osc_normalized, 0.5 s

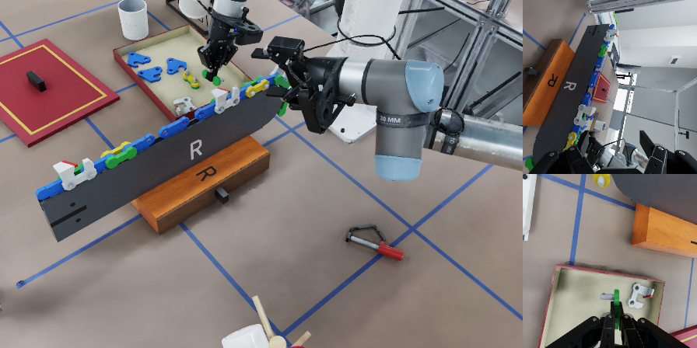R 287 -236 71, 31 2 -95, 94 9 32, 8. L 408 75 327, 29 -90 -33, 26 -26 93, 86. Camera 936 621 904, -47 -46 -75, -75 66 7

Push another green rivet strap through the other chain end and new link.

[0.000, 0.000, 0.000, 0.000, 0.000, 0.000, 0.99, -0.001, 0.028, 0.053, -0.092, 0.172, 0.086, -0.97]
